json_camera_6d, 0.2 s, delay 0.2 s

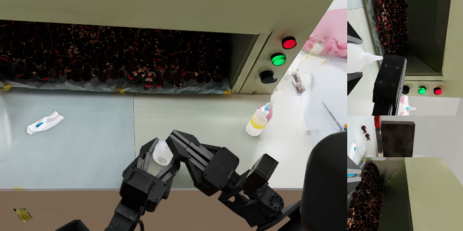R 4 47 884, -79 -62 0, 53 -67 52, 5. L -18 72 940, 42 -72 56, 89 46 -9, 42. Camera 872, 18 -50 -85
{"right": {"position": [0.004, 0.047, 0.884], "rotation": [0.316, -0.410, -0.856, 0.528, -0.673, 0.517], "gripper": 0.005}, "left": {"position": [-0.018, 0.072, 0.940], "rotation": [0.192, -0.530, -0.826, 0.886, 0.456, -0.086], "gripper": 0.042}}

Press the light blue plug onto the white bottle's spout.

{"right": {"position": [0.003, 0.057, 0.894], "rotation": [0.289, -0.436, -0.852, 0.525, -0.672, 0.522], "gripper": 0.000}, "left": {"position": [-0.018, 0.072, 0.940], "rotation": [0.193, -0.528, -0.827, 0.885, 0.457, -0.086], "gripper": 0.000}}
